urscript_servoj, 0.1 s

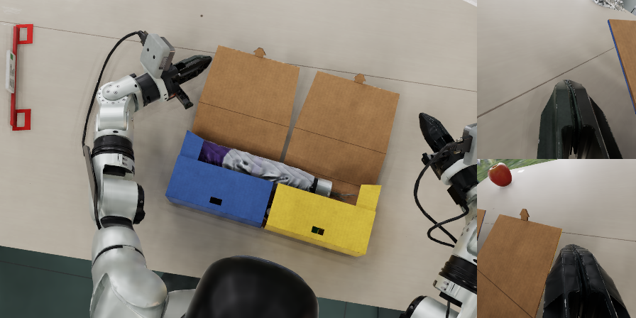R joints -41 -37 -5 25 34 36 47, 405 -171 94, 71 65 -28, 56 -76 -33, 0. L joints -47 36 6 60 -24 8 -59, 410 200 34, 76 -61 -21, -53 -78 34, 0. Camera 77 26 922, 21 7 -98, 33 -95 0
servoj([-0.7229, -0.6401, -0.0915, 0.4310, 0.5855, 0.6237, 0.8182]) # right
rq_move(255) # right
servoj([-0.8150, 0.6295, 0.1111, 1.0439, -0.4169, 0.1429, -1.0214]) # left
rq_move(255) # left

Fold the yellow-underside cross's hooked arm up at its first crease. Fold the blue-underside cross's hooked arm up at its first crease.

servoj([-0.7815, -0.6262, -0.0514, 0.4299, 0.5715, 0.6543, 0.8189]) # right
